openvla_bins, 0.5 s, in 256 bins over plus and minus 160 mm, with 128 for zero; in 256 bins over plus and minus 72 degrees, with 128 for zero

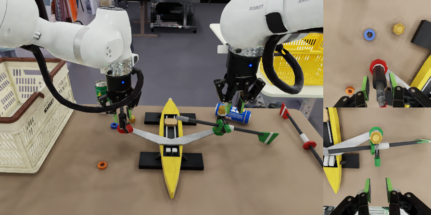R 205 2 700, -2 83 56, 100 -3 7, 33. L -133 31 823, -2 83 56, 89 -24 38, 41. Camera 585, 2 -83 -56

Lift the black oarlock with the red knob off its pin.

128 128 128 128 128 128 94 128 122 125 128 128 128 0
